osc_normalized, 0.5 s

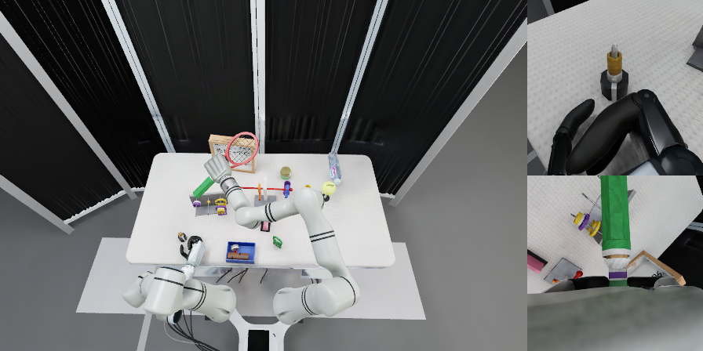R 466 165 328, 26 21 -94, 67 66 33, 19, tips -14 99 104, -32 119 134, -29 87 77, -41 86 60, -60 81 54. L 293 330 26, 58 62 -54, 73 -68 0, 47, tips 19 90 118, 42 127 141, 36 84 80, 49 85 63, 64 81 53. Camera -173 -37 1255, 56 2 -83, 3 -100 -1

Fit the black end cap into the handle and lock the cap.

[-0.004, 0.003, -0.003, 0.000, 0.000, 0.000, 1.00, 0.000, 0.000, 0.000, 0.000, 0.000, 0.000, 0.000, 0.000, 0.000, 0.000, 0.000, 0.000, 0.000, 0.000, 0.000, 0.070, 0.080, -0.026, 0.009, -0.008, -0.019, -0.04, 0.000, 0.000, 0.000, 0.000, 0.000, 0.000, 0.000, 0.000, 0.000, 0.000, 0.000, 0.000, 0.000, 0.000, 0.000]
